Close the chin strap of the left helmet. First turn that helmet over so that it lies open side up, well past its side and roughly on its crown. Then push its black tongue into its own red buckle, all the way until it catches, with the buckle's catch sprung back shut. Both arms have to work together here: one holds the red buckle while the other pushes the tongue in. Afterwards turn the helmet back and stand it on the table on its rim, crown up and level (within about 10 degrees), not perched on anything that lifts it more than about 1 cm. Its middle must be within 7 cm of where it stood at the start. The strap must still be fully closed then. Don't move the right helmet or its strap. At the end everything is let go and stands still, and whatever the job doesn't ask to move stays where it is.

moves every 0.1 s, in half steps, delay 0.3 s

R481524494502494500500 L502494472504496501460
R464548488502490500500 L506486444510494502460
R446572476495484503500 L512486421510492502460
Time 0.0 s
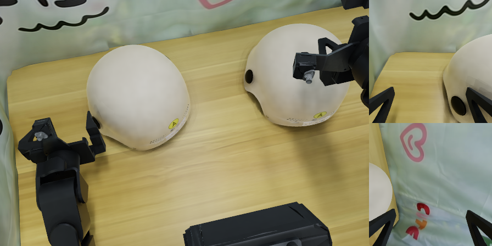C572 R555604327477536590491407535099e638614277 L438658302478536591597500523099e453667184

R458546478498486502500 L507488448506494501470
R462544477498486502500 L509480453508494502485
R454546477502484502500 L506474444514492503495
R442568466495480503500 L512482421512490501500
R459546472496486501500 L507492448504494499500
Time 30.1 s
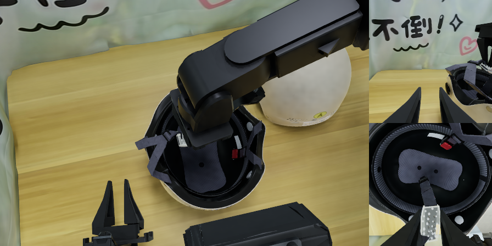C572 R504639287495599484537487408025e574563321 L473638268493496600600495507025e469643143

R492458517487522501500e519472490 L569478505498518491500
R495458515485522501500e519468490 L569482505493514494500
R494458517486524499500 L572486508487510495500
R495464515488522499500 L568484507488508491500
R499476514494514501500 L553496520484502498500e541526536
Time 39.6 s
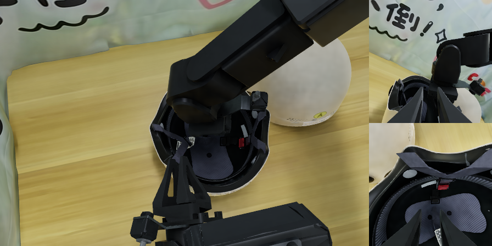C572 R521656297546589494491498400025e550555318 L497626274489498599582443508019e463668183

R507518489e506532508 L491500494503498488500
R505514485e508530508 L493498494501500494500e490502510
R507516479496498499500 L495498497501500494500
R505510489 L495498497504500493500
R504514491 L493500496502498492500
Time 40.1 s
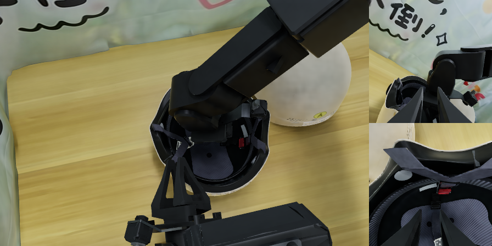C572 R522661296547588496493500400025e549561320 L496625274488496599577436507019e461669186

R505516489500498500500e507528506 L493500496502498492500
R507518487e509534506 L495500497500500492500
R506516481498500500500 L493498494499498494500
R504506493 L493498494
R504500493 L497502497
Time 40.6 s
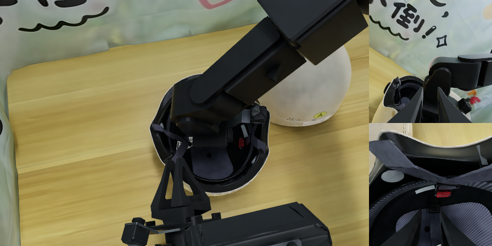C572 R523664295548588498493501400025e550566321 L496625274487495599572431506019e460669187

R502500492 L497502497
R502500492 L497502497
R502500492 L497502497
R502500492 L498502498
R501500494
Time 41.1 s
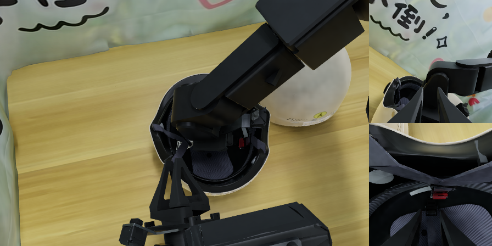C572 R524665294548588498492502400025e549568321 L495625274486495599571430506019e460669187

R501500496
hold
hold
hold
hold
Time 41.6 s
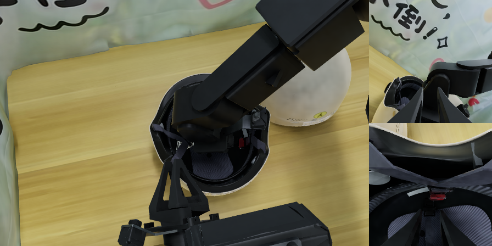C572 R524665293548588498493501400025e549569321 L495625273486495599571430507019e460669187

R504512501
R508520502
R510520500
R511518505
R508516508e518524504
R511516507e521528505
R510518500
R505514507
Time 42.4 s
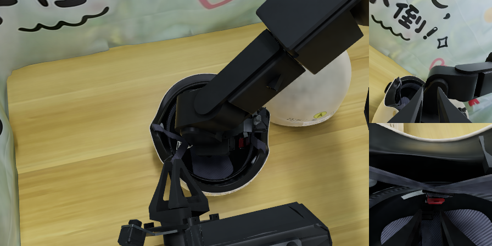C572 R525668293547588498495501400025e550572321 L495625273486495599571430507019e460669187

R504510509
R504508509
R504506509e508508502
R504504511
R503504507
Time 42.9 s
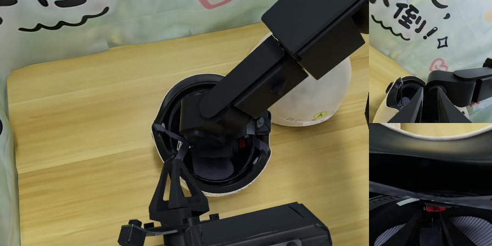C572 R526671292547588497494500400025e553576322 L495625273486495599571430507019e460669187

R500504508
R501502506
R501502504
hold
hold
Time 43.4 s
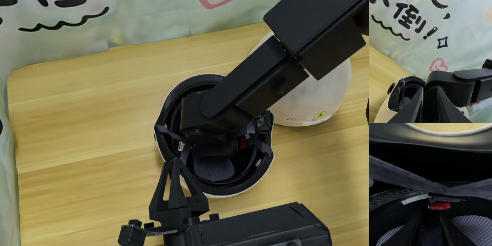C572 R527671293547588497494500400025e554576322 L495625273486495599571430507019e460669187

hold
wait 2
R502500502500500500495
R503502503500500500495
R503502503
hold
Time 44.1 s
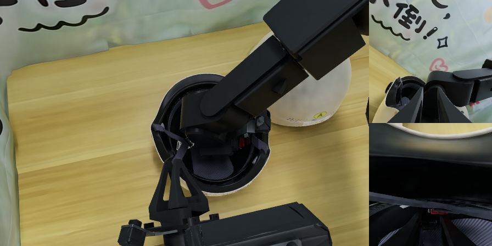C572 R527672293547588497493501400024e554577322 L495625273486495599571430507019e460669187

hold
hold
R502500502500500500480
R502500502500500500480
R500500502500500500488
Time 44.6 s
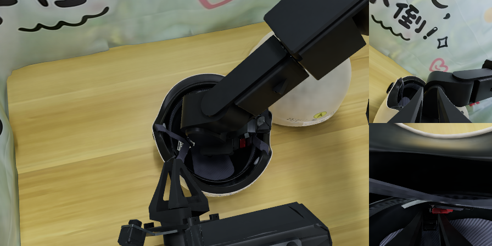C572 R527672294548588497493501400020e554577322 L495625273486495599571430507019e460669187

R500500500500500500488
R500500500500500500488
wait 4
R490486500 L500500500502502490500
R481472502 L500500500504502482500
R471456502501494506490 L496496499505500479500
R461444501502490511490 L496500501503502476500
R460430495498482516490 L494500501503502476500
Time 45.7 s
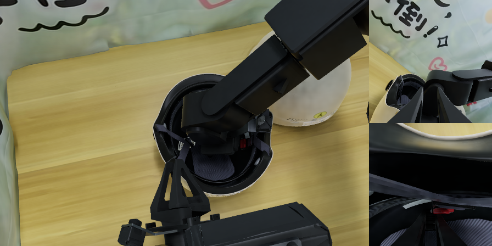C572 R528672294548588497493501400013e554577322 L496625273487496599568427507019e460669187

R463424481495476521490 L494500501504500474500e504490466
R475444482496482518490 L492500500503498486500e505490466
R485442484496480518490e517440489 L494504501501498486500
R483434484495476521490e525430487 L503498505503502478500
R490440492501480515490 L499500504501500486500
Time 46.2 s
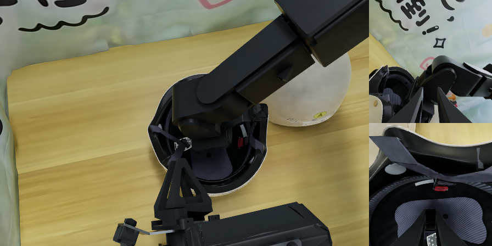C572 R520659294539592501502500400013e556567322 L497625273489496599548412502019e460668183

R490440490498482518490 L501498506502502482500
R490436479493474523490 L510498508501506476500e519494478
R489418483496472528490 L515500514499508475500e529494480
R488420489498474526490 L523506515496512472500
R492448488498480518490e533456481 L515500516501506486500
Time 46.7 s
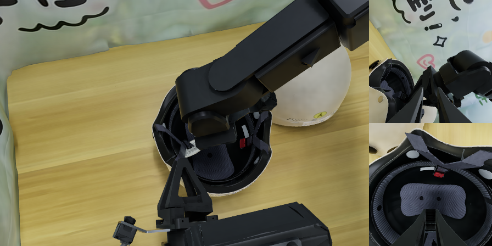C572 R517647292525597502519497402013e562555319 L498625274492496600533406499019e460667179

R494458488499484514490e524462483 L515502516500506490500
R496458489499484512490 L519500517499508487500
R499462487499486512490 L517498516500508490500e525502506
R496466489500488510490 L515496516502506492500e522502503
R496470489500488508490 L511504513497504493500
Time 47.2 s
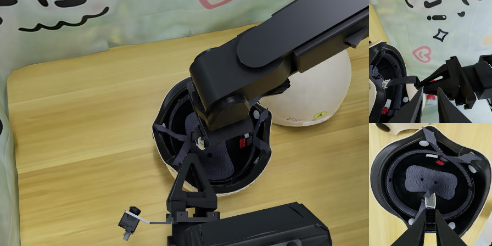C572 R514634291508600502536499407013e573546316 L502626276501499600515401499019e464666177

R498478491501492506490 L512508509
R500486492 L512506509497502493500
R500492490 L516506512498504491500
R500492490 L517508514498506489500
R500492490e497484493 L517508514496506489500
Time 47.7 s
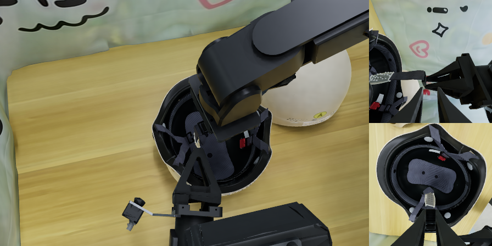C572 R513628291501600501541501409013e578543314 L505625278506499600508400498019e468666177

R500494492e497484493 L511508513497504493500
R503498495 L508502508
R503504495 L505506507
R501504496 L505506505
L505506505
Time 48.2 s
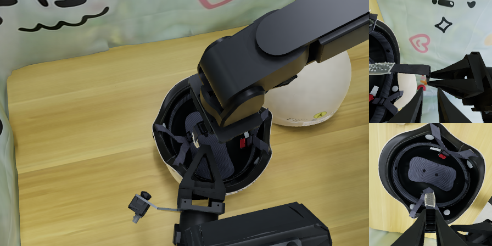C572 R513627290500600502542502409013e578542313 L508625279510500599499400500019e470666177

L505506505
L503504505
L501500504
L501498504
hold
